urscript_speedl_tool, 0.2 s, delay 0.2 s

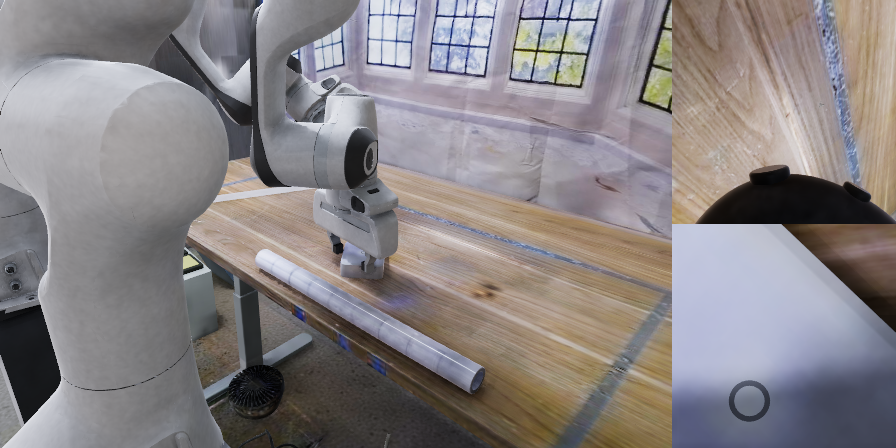R 29 384 757, 2 100 1, 59 0 -81, 75. L 30 242 1007, 69 59 -41, 72 -61 34, 66. Camera 418, 0 39 92, 100 0 0

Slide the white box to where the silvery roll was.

speedl(in_tool([0.111, -0.013, 0.002, 0.02, 0.01, 0.01]), a=5) # right
rq_move(9) # right
speedl(in_tool([-0.110, -0.028, -0.018, -0.39, -0.52, 0.29]), a=5) # left
rq_move(64) # left
